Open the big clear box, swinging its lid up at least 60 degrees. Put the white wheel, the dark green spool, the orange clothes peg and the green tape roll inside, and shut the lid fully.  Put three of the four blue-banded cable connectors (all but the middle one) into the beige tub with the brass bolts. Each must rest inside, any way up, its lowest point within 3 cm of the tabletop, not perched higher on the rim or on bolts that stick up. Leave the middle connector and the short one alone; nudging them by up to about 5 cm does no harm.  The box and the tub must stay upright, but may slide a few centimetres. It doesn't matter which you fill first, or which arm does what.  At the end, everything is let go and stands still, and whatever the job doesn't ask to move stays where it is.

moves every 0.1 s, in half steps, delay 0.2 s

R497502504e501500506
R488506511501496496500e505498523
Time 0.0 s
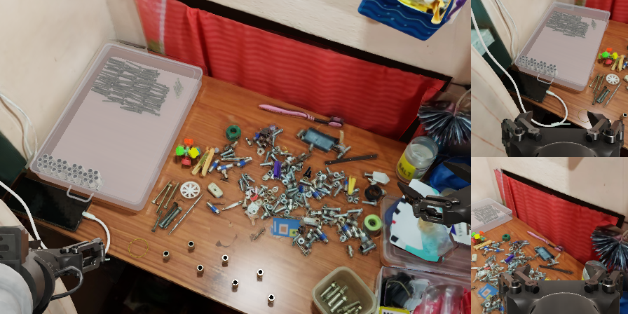C561 R574682338466558574591500541090e646630202 L436686310494582557600504505089e372611208

R475514521501490494500e512496548
R461522533499486492500e514494575
R444530541499482490500e515498599
R423536548501478490500e512504619
R402544549501474492500e504512632
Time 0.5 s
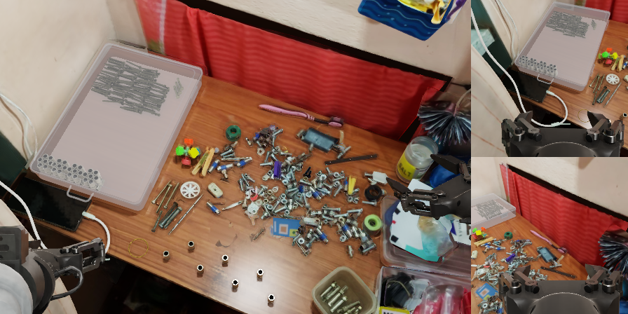C561 R569685343464559573588495547090e647630212 L436686310494582557600504505089e372611208

R383550547501472494500e494524645
R363556542501472496500e481540651
R344562533500470498500e467554653
R327562523502470502500e452568647
R317564509499472508500e439582635
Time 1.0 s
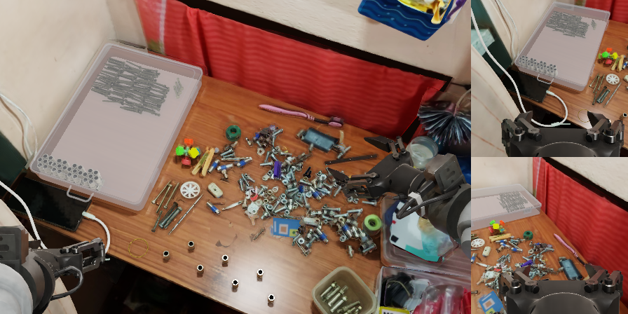C561 R544696355454560565576488564090e646636244 L436686310494582557600504505089e372611208

R311566492497472510500e427592621
R313558482498476512500e417596604
R318550471498480516500e412598585
R328544462496482516500e412596567
R346536459496484516500e415590549
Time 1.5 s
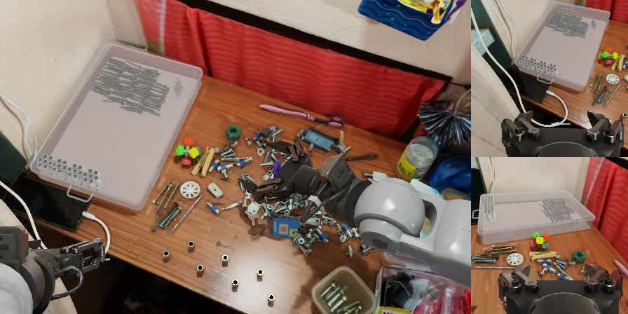C561 R501709357437556554561491579090e631655273 L436686310494582557600504505089e372611208

R364526459496488516500e421580534
R390520463494492511500e433566521
R419512471495494509500e448548513
R450506481497496506500e469530506
R479504493e488514502
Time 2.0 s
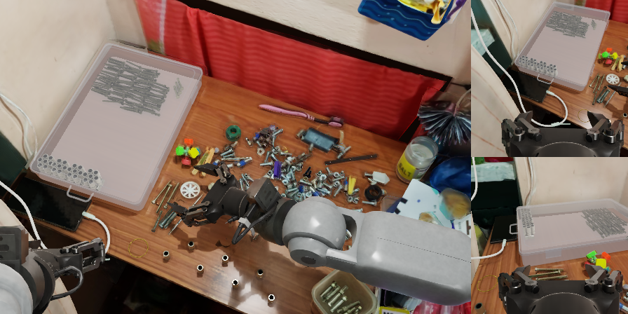C561 R469716349426550546553500585090e613673284 L436686310494582557600504505089e372611208

R494502499
hold
hold
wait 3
R497506504500500500460
R497510508500500500460
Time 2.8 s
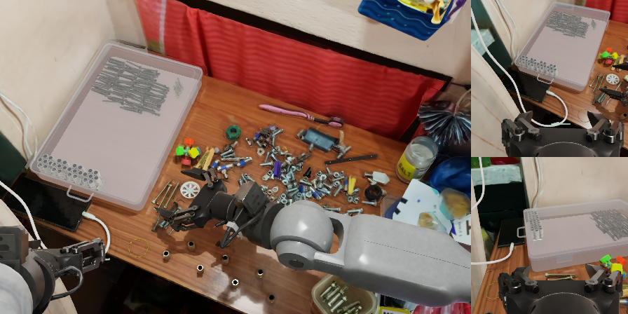C561 R465717347425549545552501586090e609677284 L436686310494582557600504505089e372611208

R494514511500500500460
R492518511500500500460
R492518511500500500460
R492518511500500502464e492492513
R492518511500500502479e490490513
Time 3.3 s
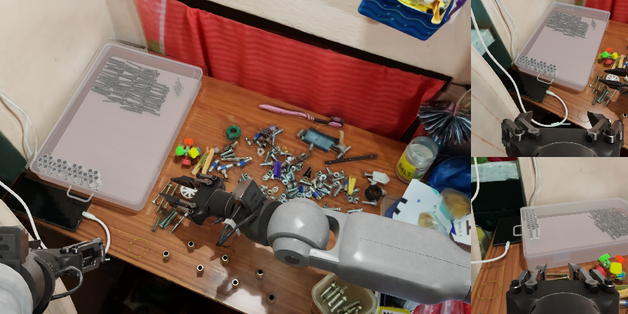C561 R464720350425549545552501586029e608677285 L436686310494582557600504505089e372611208

R494518513500500498494
R492514513
R490514513
R490514513
R488514513
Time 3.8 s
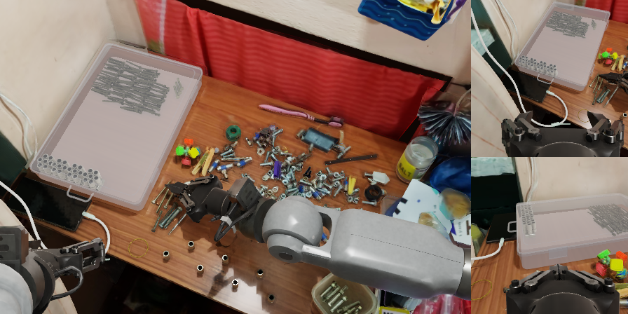C561 R462724353425549545552501585000e605677287 L436686310494582557600504505089e372611208

R482510512
R478508511
R477504509
R477502507
R486488502
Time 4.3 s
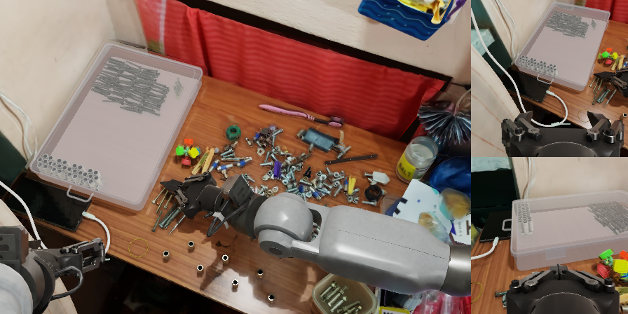C561 R459728356425549545552501585000e601678289 L436686310494582557600504505089e372611208

R494474501
R498462500502500502500
R500454502
R500440502501500504500
R495428503503500506500
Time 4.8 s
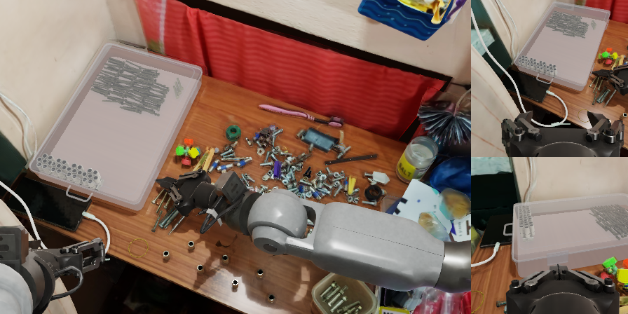C561 R457725356425549545552501585000e600678290 L436686310494582557600504505089e372611208

R487410506505500507500
R481398509503500505500e496458528
R472388512505498507500e489452535
R466388514507498507500
R458400512505500505500
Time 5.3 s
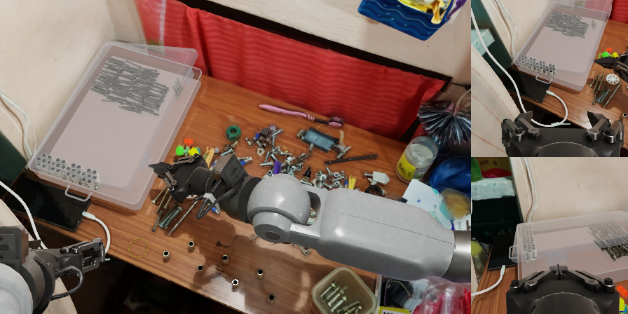C561 R455708357424547545552502585000e600673293 L436686310494582557600504505089e372611208

R450400513505498507500
R441402516505498507500e456450540
R441410518503500506500e454440544
R435414521505498505500
R430420523505498505500
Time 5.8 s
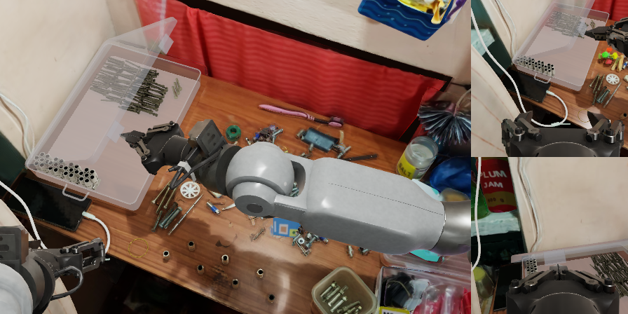C561 R445686361422543546552502585000e592664301 L436686310494582557600504505089e372611208

R426428522503500505500
R420432521503500506500e431446531
R423442520503498506500e436440528
R431452521506498503500
R445464517
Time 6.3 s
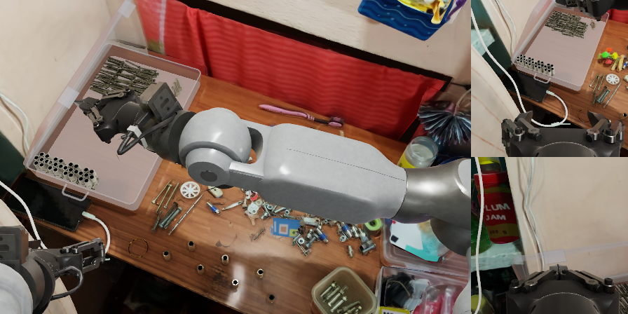C561 R428670367421539547552502585000e577655309 L436686310494582557600504505089e372611208

R454472512
R460474509e464464509
R486488500502500502520e493466505
R509498493504500503520
R521508493502500500517
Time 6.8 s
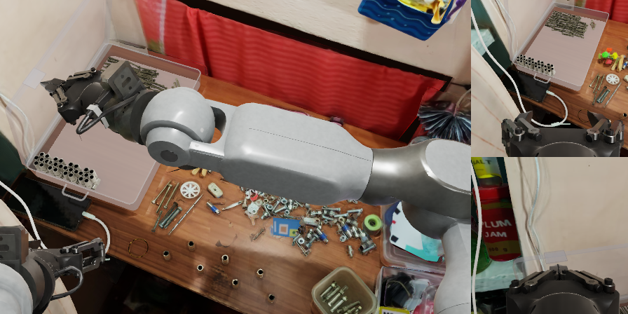C561 R417664371420537548552502585002e567648311 L436686310494582557600504505089e372611208

R516508498500500500505
R512508498
R513508496e516484500
R515510494e518482500
R516506498
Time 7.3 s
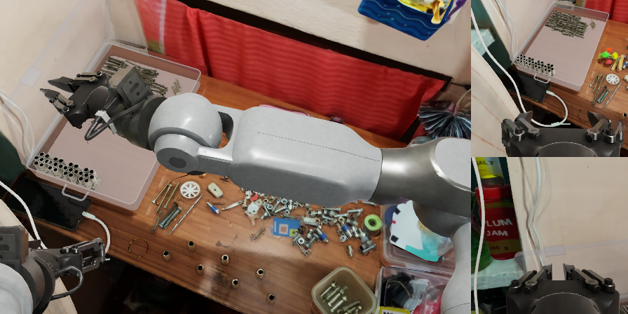C561 R420665369420536548552502586020e570646311 L436686310494582557600504505089e372611208

R514504498
R512504498
R508504497
R504504499
hold
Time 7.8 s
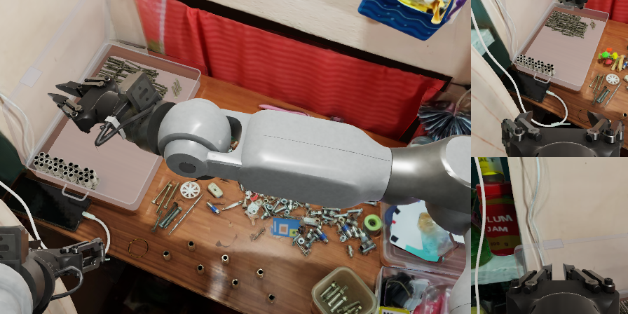C561 R423667368420536548552501586020e573644311 L436686310494582557600504505089e372611208

hold
R501508494498500498500e500494500
R497528475495496491500e498480502
R495552451490492485500e491460505
R497576431485490476500e485442506
R513598421480490467500e481426505
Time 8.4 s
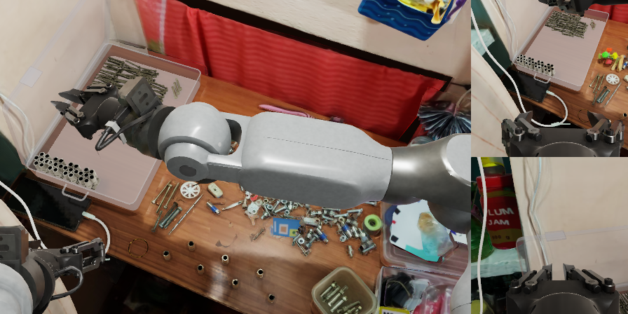C561 R423671365421541545551503586020e573641311 L436686310494582557600504505089e372611208

R535614420479492461500e480412501
R568622431480496455500e478402497
R601624441478500451500e479396489
R631614457479508449500e480392483
R655596475479514449500e481394475
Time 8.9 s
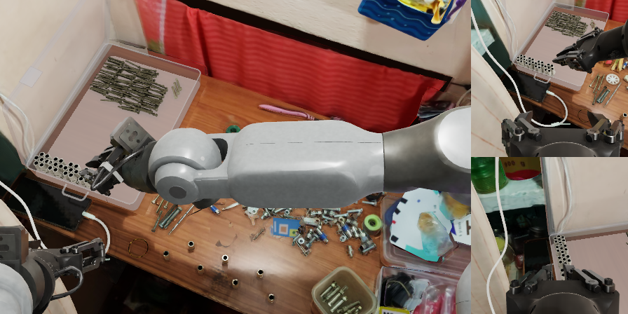C561 R433700346437572529547506588020e569623311 L436686310494582557600504505089e372611208

R667574489482518453500e484398472
R667550501486524458500e486406468
R659532504487524462500e486418466
R634516506490522470500e490432468
R602504508495518481500e493448475
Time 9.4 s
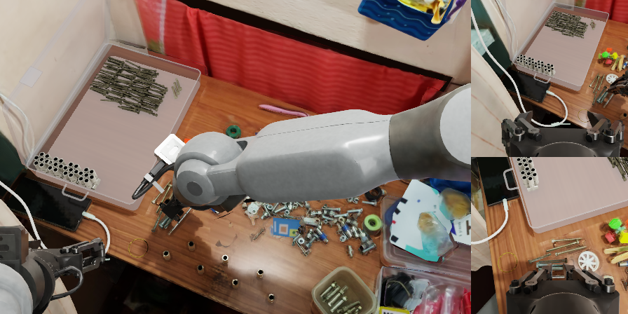C561 R472722340475595519562501578020e565600306 L436686310494582557600504505089e372611208

R562498504498512488500e496468483
R526496502499504494500e497486492
R504498499
hold
hold
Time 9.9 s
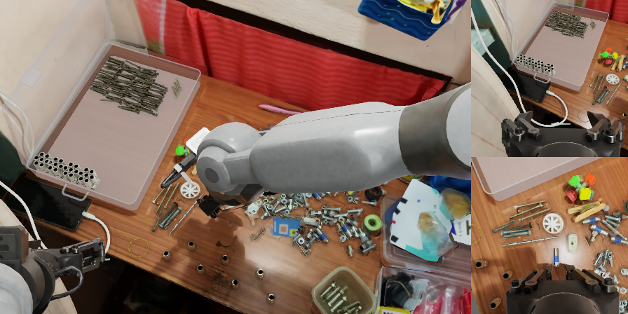C561 R490723340490598516571496571020e563591301 L436686310494582557600504505089e372611208

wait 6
R497504504
R495508505
R493512505
R492514503e504524513
R492514503e506526513
R490514501
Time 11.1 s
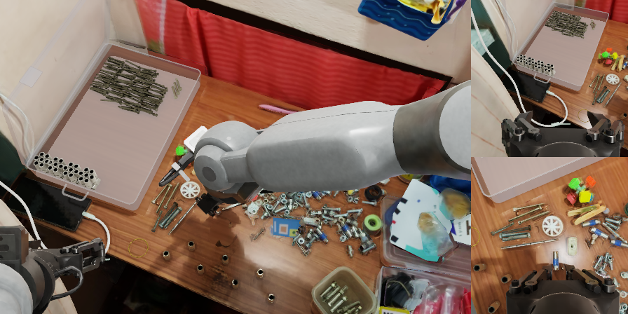C561 R489724342490598517570495571020e562592302 L436686310494582557600504505089e372611208

R495514503
R498514502
R496512499
R496512499
R498512502e509520509
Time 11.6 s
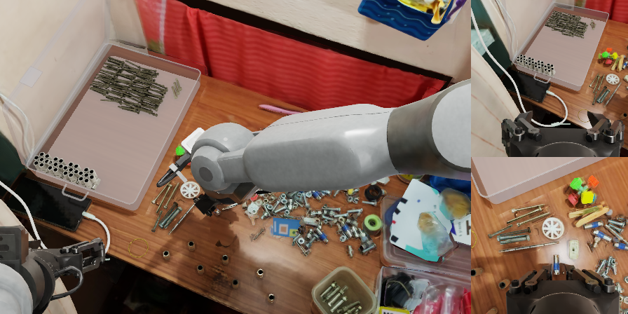C561 R488727342490598516570496571020e562596304 L436686310494582557600504505089e372611208

R498514500e511520510
R498512498
R498510500
R498508502
R500510500
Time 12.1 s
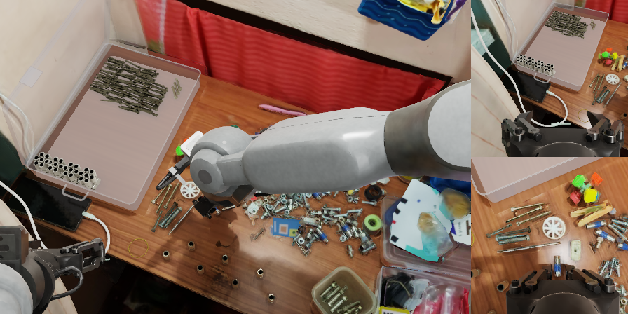C561 R487730342490598516570495571020e563599305 L436686310494582557600504505089e372611208

R501510496
R501512494
R500500500
hold
hold
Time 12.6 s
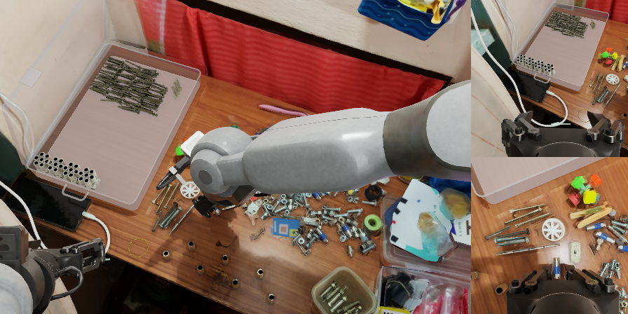C561 R487730343490598517570495571020e563599306 L436686310494582557600504505089e372611208

hold
R498502498500500500480
R498502498500500500480
R498502500500500500489
R498500500500500500492
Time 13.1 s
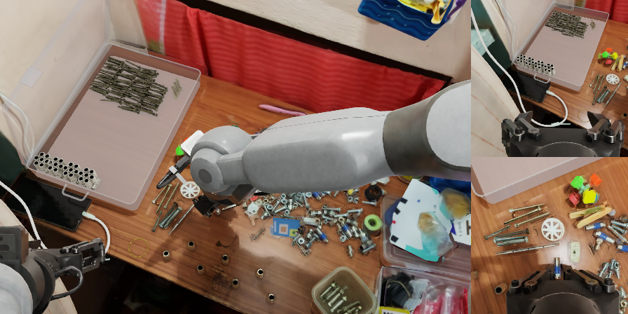C561 R487730343490598516570495571011e563599306 L436686310494582557600504505089e372611208

R498500498500500500492
R498500498500500500492
R499484496
R499468496
R516440484
R536424473502500502492
R538436473
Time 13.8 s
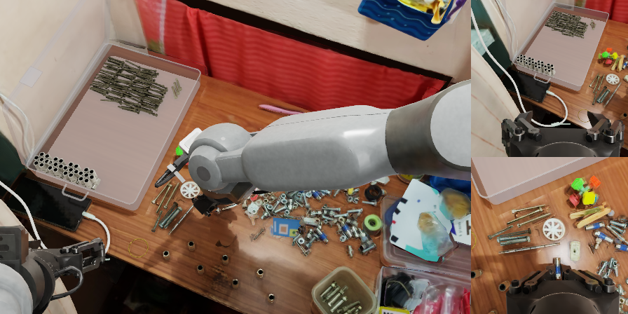C561 R488726342490598516570495571009e564597304 L436686310494582557600504505089e372611208

R531456480
R518480488
R508492497
Re497492495
Re495492495
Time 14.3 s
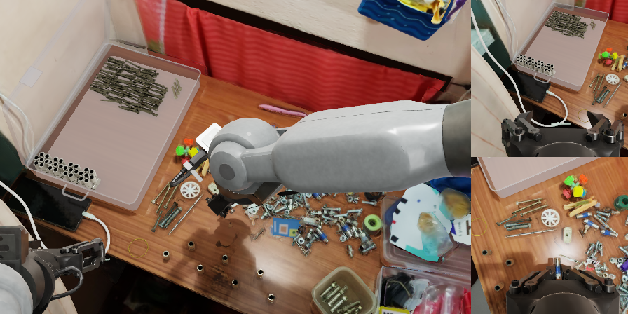C561 R494715337489598517570496571009e573588299 L436686310494582557600504505089e372611208

hold
hold
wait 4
R510500497500498498492e503492494
R540500491503490496492e511472479
R584498479503480490492e524448459
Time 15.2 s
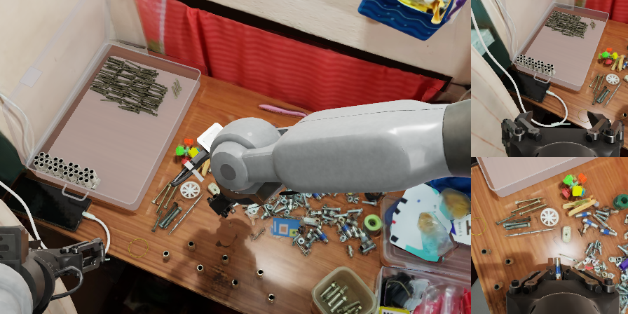C561 R495715337489598517570496571009e573586298 L436686310494582557600504505089e372611208

R627496459502476486492e539432439
R652496434496474485492e547424424
R664496405488474484492e550424412
R661492385484478486492e549432408
R640492378481484489492e544444413
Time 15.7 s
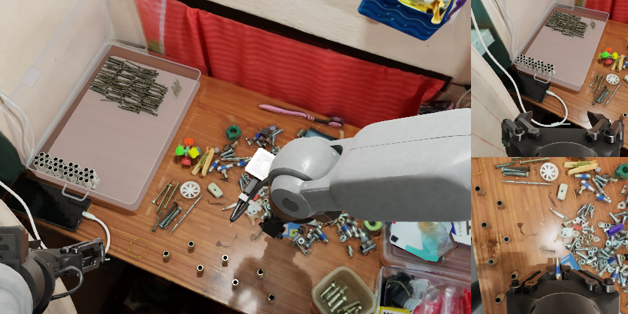C561 R520716325495599513553492584009e579574286 L436686310494582557600504505089e372611208

R606492389481490493492e536460428
R562494428488494496492e524478455
R526496473e513492480
R505498495
hold
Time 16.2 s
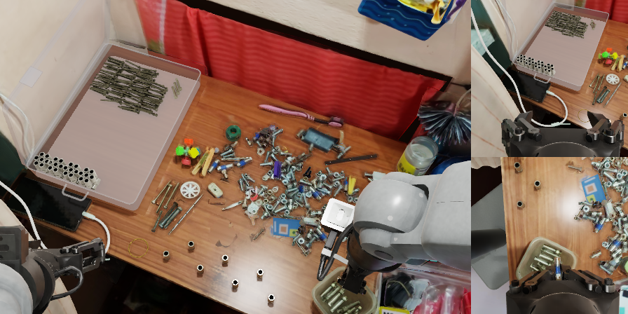C561 R546715301501600499542501591009e587563270 L436686310494582557600504505089e372611208

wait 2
R500510502
R498520502
R500536498e442498526
R500544498e431500533
R512540498499500494492
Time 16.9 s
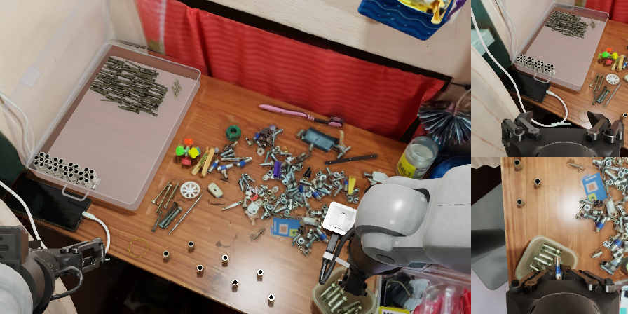C561 R545717301500600499542501591009e586563271 L436686310494582557600504505089e372611208

R506532497
R502518498498500498514
R502506500498500500512
R500502502500500500510
hold
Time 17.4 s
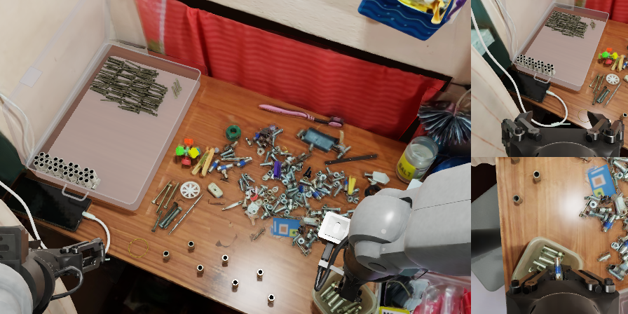C561 R546724300501600499542501591014e578565277 L436686310494582557600504505089e372611208

hold
hold
hold
R500484500
R500466500
